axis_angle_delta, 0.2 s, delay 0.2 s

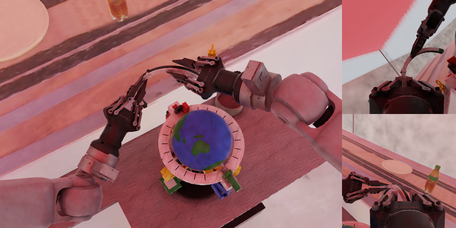R 561 110 202, 36 86 -36, 93 -29 23, 28. L 536 176 167, 92 -30 24, -9 -79 -61, 10. Camera 99 29 882, 45 8 -89, 18 -98 0

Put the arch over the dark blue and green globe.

right position: 0.9 -0.5 0.4; rotation: 0.00 -0.52 -0.85 1.4; gripper: 2.6
left position: -3.3 0.7 -1.3; rotation: -0.11 0.89 -0.43 1.0; gripper: 0.0
